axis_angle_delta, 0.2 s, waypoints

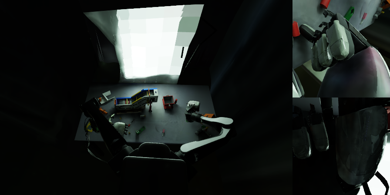R 431 -309 57, 11 14 -98, -86 51 -2, 26, tips 30 97 73, 32 45 78, 27 73 8, 43 70 -3, 56 69 -17. L 231 262 10, -1 -2 -100, 3 -100 2, 12, tips 28 -88 77, 28 -49 79, 22 -72 16, 38 -71 6, 54 -70 -5. Camera -198 31 1221, 54 4 -84, 9 -100 2

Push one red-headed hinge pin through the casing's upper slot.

right position: 0.0 0.0 0.0; gripper: 3.2; thumb: 0.0 -0.1 0.0; index: 0.0 0.1 0.0
left position: 0.1 0.1 1.2; gripper: 0.0; ring: 0.0 0.0 0.0
